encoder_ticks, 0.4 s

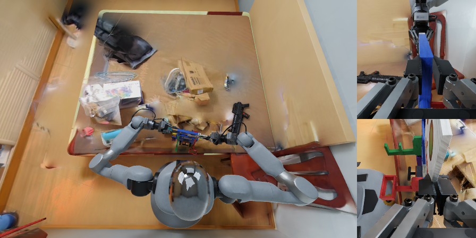R joints -4 1 -51 122 48 -5 -45, 310 -135 350, 11 79 -61, 99 -12 2, 5. L joints 43 -31 6 -104 -58 -9 67, 331 52 427, -12 -99 0, -99 12 -2, 16. Camera 68 44 1454, 32 2 -95, 8 -100 1
2005,2054,1464,3437,2592,1993,1542,5,2538,1691,2118,870,1388,1944,2811,16

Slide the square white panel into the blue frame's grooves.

2007,2080,1466,3448,2593,1965,1567,0,2538,1691,2118,870,1388,1944,2812,0
